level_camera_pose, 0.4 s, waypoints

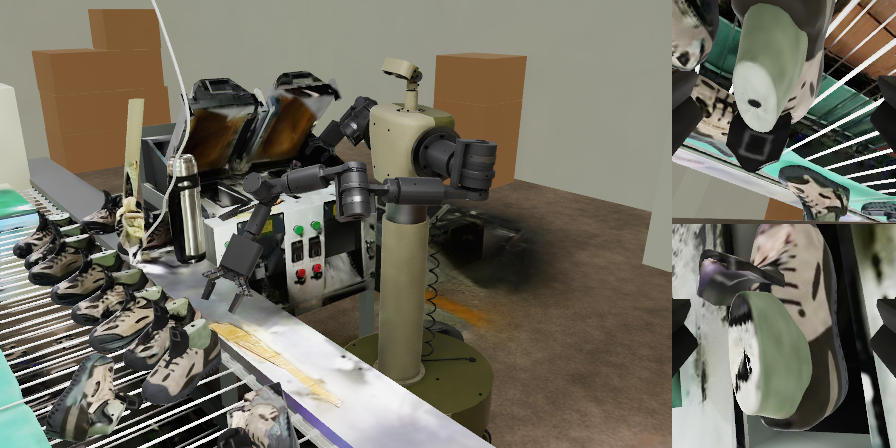R -101 640 2657, -62 75 22, 75 48 46, 77. L -323 763 1437, -41 81 -42, 88 22 -42, 77. Camera 897, 0 34 94, 100 0 0
R475660914438575522575548546077 L419691609459581458588522458077

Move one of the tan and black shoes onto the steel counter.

R475660914438575522575548546078 L413693603447570452579520443078
